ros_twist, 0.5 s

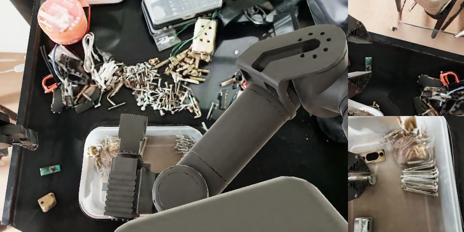R 187 110 22, 3 13 -99, -27 -95 -13, 11. L 308 302 113, 0 0 -100, 3 -100 0, 49. Camera 142 21 802, 24 -5 -97, -19 -98 0

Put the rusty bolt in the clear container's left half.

right_twist: {linear: {x: 0.001, y: 0.000, z: 0.039}, angular: {x: 0.01, y: -0.01, z: 0.00}}
right_gripper: {position: 0.021}
left_twist: {linear: {x: 0.000, y: 0.000, z: 0.000}, angular: {x: 0.00, y: 0.00, z: 0.00}}
left_gripper: {position: 0.049}
